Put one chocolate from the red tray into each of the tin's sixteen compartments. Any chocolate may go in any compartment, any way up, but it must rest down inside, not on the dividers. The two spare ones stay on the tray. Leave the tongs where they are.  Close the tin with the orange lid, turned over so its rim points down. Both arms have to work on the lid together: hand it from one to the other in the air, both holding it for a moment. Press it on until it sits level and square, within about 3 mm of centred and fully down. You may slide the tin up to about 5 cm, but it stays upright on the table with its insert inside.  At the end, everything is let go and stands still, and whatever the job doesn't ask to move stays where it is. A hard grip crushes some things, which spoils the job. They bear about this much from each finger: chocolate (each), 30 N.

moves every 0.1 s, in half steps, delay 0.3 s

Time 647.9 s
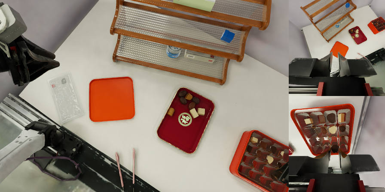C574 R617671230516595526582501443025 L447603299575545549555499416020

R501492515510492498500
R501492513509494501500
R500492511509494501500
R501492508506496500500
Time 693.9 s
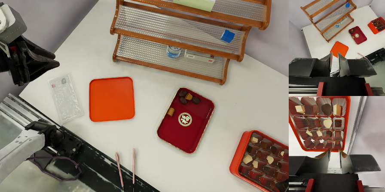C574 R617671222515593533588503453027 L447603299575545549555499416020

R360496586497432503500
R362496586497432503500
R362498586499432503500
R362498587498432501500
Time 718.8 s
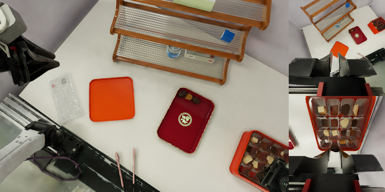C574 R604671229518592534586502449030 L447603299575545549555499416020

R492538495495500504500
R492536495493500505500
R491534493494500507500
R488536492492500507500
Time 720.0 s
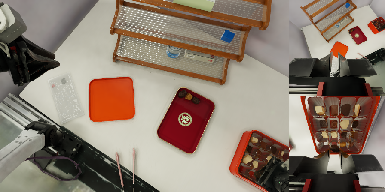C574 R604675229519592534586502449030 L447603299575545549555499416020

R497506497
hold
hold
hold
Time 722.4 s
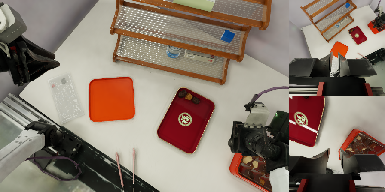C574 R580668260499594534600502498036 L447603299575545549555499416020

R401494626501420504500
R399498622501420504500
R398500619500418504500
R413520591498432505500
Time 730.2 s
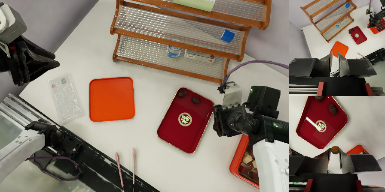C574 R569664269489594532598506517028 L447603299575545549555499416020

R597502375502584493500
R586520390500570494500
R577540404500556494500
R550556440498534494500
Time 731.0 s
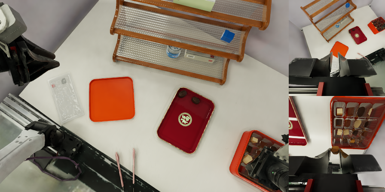C574 R592666235512594531587505452028 L447603299575545549555499416020

R513510501502504493500
R510512498500504494500
R507512495499504496500
R507512495499504496500
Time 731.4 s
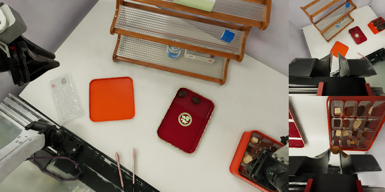C574 R593669235514594532587504451028 L447603299575545549555499416020

R505506496
R506504498
hold
hold
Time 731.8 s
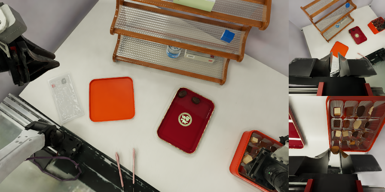C574 R594670235515593533587504451028 L447603299575545549555499416020

hold
hold
hold
R503506503502500499500
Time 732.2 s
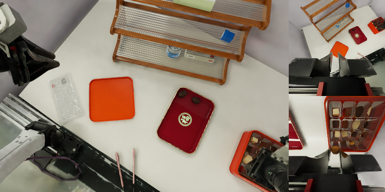C574 R594671235516593533586503450028 L447603299575545549555499416020

R512514508505500496500
R511522506
R508528505501502497500
R505526502
R503526503
R501526502499500503500
R500526500
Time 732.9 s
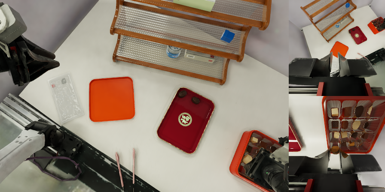C574 R595673235518593533586502449028 L447603299575545549555499416020

R500522500497498503500
R497518499
R497514499
R498510501
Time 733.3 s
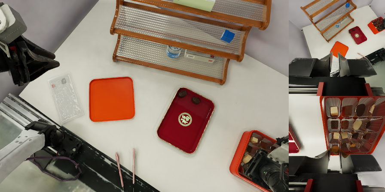C574 R595676235518593533586502449028 L447603299575545549555499416020

R498508501
R501506502
R501506502
R501506502
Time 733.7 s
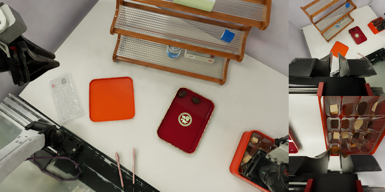C574 R595677234517593533586502449028 L447603299575545549555499416020

R501506502
R500504500
hold
hold
hold
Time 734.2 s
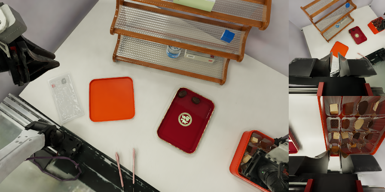C574 R595678234517593532586502449028 L447603299575545549555499416020

R500498500500500500514 L500518500495492504500
R500498500500500500506 L500538500488484507500
R504486499 L496574501477468513500
R506476498500500500495 L491602505468456517500
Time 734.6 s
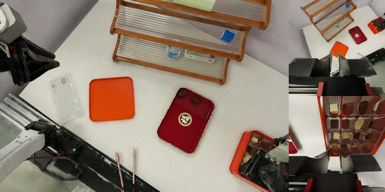C574 R595678234517593532586502449028 L447603299575545549555499417020

R506452498 L486622514461442521500
R506428500 L481628522457430523500
R519408504509520495500 L478630526458426525500
R527400498513538489500 L478630526460422524500
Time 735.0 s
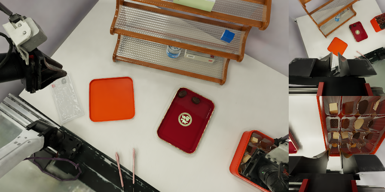C574 R595678234516594531586502449034 L448613296568556547561493421020

R539418491517550487500 L478632526460422524500
R551436489517556487500 L481634522460424524500
R550460491515550490500 L482632520463426525500
R546472497513542491500 L482632515463428525500
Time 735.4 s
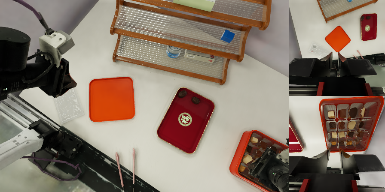C574 R598668235521592533582502443033 L448633295546575547581486443020

R534472506512528491500 L483632511464430524500
R523474510510518492500 L482634509464430524500
R517476511509512495500 L481624507474442521500
R515476511509508495500 L481614505480452516500
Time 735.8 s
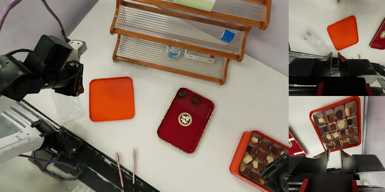C574 R603665232531590531569502427033 L447653296520591536596489475020

R514476509506508493500 L481590507494466511500
R514476509506506493500 L483570506500478506500
R514478509506506493500 L488540509506488504500
R509484507505504496500 L489522511506492504500
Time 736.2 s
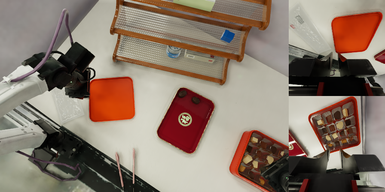C574 R604665232532589531566502425033 L447672296503598521600497500020

R504490505 L488510509505494507500
R501494502 L484508504503494507500
L482508498501494508500
L480508497501494508500
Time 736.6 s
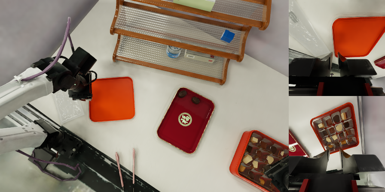C574 R606662233535588532564502423033 L447677297503598521600496505020

L481508496499496509500
L486504497500496506500
L493502498
L495502498
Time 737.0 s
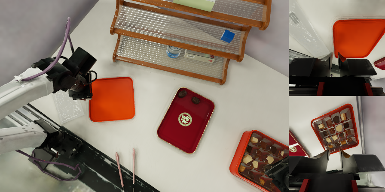C574 R606662233536588532563503423033 L447678297502597522600497506020

L497500497
L499500496
hold
hold
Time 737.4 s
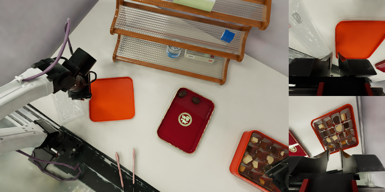C574 R606662233536588532563503423033 L446679297499597523600499508020

hold
hold
hold
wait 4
L509510512503502497500
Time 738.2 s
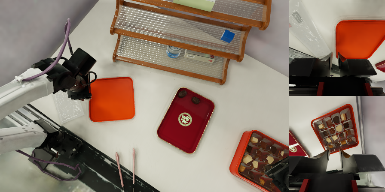C574 R606662233536588532563503423033 L445679297499597523600499508020

L515522522508502493500
L515532522507500495500
L512536521505500496500
L511532517
L508530516503502497500
L507524512
L506522510501502497500
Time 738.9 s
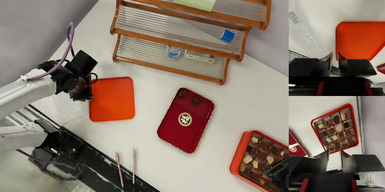C574 R606662233536588532563503423033 L446683297499597522600499509020

L507516508
L507514508
L507510508
L507510506501502497500
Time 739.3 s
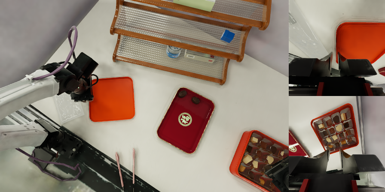C574 R606662233536588532563503423033 L445687297498598522600500509020

L507508508
L507506508
L507504508
L507502508
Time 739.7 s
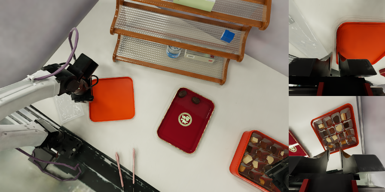C574 R606662233536588532563503423033 L445688297498598522600500510020

L507502508
L507502508
L507502508
L506502504
L505502502
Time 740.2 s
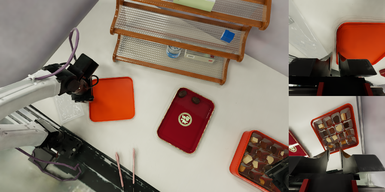C574 R606662233536588532563503423033 L445688297498598522600500510020

hold
hold
hold
hold
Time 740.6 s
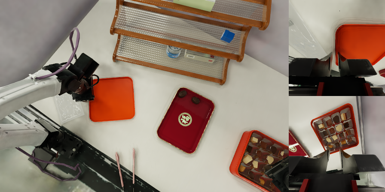C574 R606662233536588532563503423033 L446689298499597522600499509020

hold
hold
R500500500500500500509 L499500498501500502480
R500502500500500500509 L499500498501500502480
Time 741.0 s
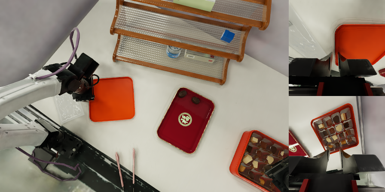C574 R606662233536588532563503423033 L446689298499597522600499509020

R500500500500500500507 L497500499501500502488
hold
hold
hold
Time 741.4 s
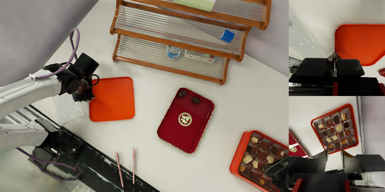C574 R606662233536588532563503423041 L446689298499597522600499509002

R487480505502498499500 L498484501
R476460509 L498468501
R453422518518486497500 L498428501
R432394524533474496500 L500388504
R414376527548464497500 L505344507
R403370533556454500500 L507322508
R394374543556448502500 L518330495505504492499
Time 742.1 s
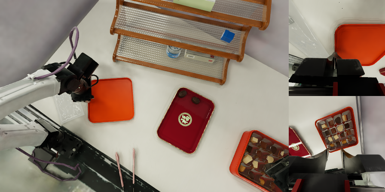C574 R603655234537586536566504425042 L445685297498598520600500509002

R389382547556444502500 L530348482507510484499
R379390549555442503500 L553386475516516468499
R372392552556440502500 L577410477521522455499
R365394554560440500500 L600436483529524442499
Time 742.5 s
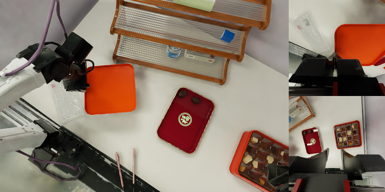C574 R592634237533570564578518440042 L448662301502596527600495507002

R362394560562440500500 L620450494533526436499
R357408562564442499500 L634464504537526430499
R353432563563444502500 L643468509538526427499
R351456564559448503500 L649460515541526422499
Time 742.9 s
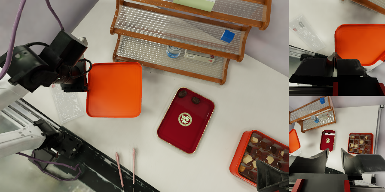C574 R574618242515548586591528469042 L455651297521591535598480495002

R354458567562450504500 L655448519544526419499
R374460568550466502500 L661436522547528416499
R397468572538484505500 L662428521548528413499
R435484566525500503500 L662418521549530410499
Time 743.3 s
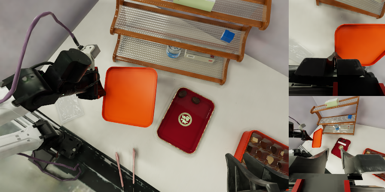C574 R550607249486520597595530507042 L469654295546578542589459478002

R466504562515508505500 L662412519548530408499
R500520549506514504500 L650404517545528412499
R512520536504514505500 L638396513545528416499
R508514521503508503500 L614388507541524424499
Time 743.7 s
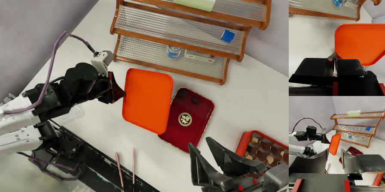C574 R531603256468503595592526530042 L486658295570556545571443460002

R501514515 L592386505538520432499
R500512511 L563390502532514445499
R497514510 L543400501526512456499
R497516510 L528414496519510467499
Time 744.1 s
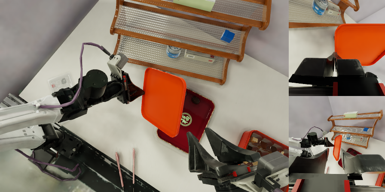C574 R532604261474502597593526525042 L501660297584533542553433447002

R497512508 L521430494515508473499
R500506504 L517442494513508478499
L517446494512508480499
L515452494511506483499
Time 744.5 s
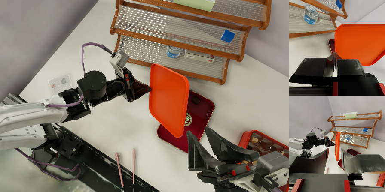C574 R532605261475501597593527524042 L505654298589519542543431441002

L511462496508504486499
L508468499506502489499
L505478502503502492499
L503486503
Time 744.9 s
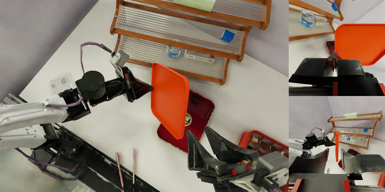C574 R532605261475500597593527525042 L507651298591513540538431438002

L501492504
L500496504
L500496504
L500496504
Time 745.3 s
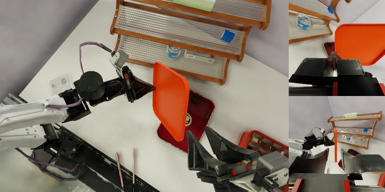C574 R532605261475500597593527525042 L508648297592508539534431436002

L500496504
L500496504
hold
hold
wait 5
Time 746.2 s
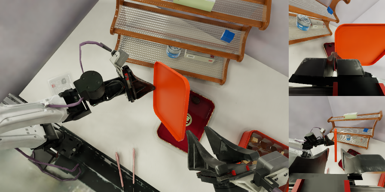C574 R532605261475500597593527524042 L508647297592508539533431436002

hold
hold
hold
R492512514
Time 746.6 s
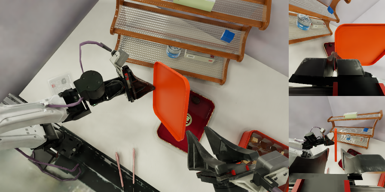C574 R532605261475500597593527524042 L508648297592508539534431436002

R487526527
R482538541
R478538549503502501500
R481522546509504501500
R484508543511504502500
